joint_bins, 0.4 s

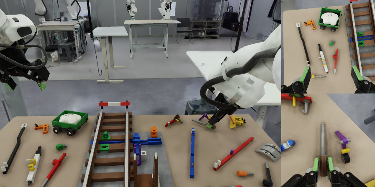R joints 25 24 -26 -112 50 143 -81, 681 -341 25, 30 33 -89, 74 -67 0, 17. L joints -6 -39 -7 -139 1 128 -10, 452 304 309, 45 0 -89, -1 -100 0, 82. Camera -108 -34 557, 90 1 -43, 1 -100 -1

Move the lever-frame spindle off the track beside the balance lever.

127 130 130 128 130 130 126 1 128 128 128 128 128 128 128 254
